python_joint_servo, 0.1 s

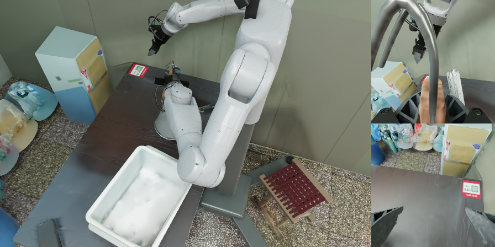R joints -60 -34 44 -95 82 42 -27, 515 -265 359, 57 9 -81, 14 -99 -1, 82. L joints 76 -42 -31 -119 -19 12 -1, 343 -60 421, 50 -80 -33, -86 -43 -28, 15. Camera -41 822 1327, 20 -58 -79, -95 -33 0
right.servo_j([-1.054, -0.597, 0.760, -1.650, 1.436, 0.737, -0.474])
right.gripper.move(0.082)
left.servo_j([1.319, -0.726, -0.533, -2.070, -0.333, 0.209, -0.023])
left.gripper.move(0.015)

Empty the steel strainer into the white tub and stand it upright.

left.servo_j([1.312, -0.693, -0.561, -2.118, -0.357, 0.208, -0.022])
left.gripper.move(0.000)
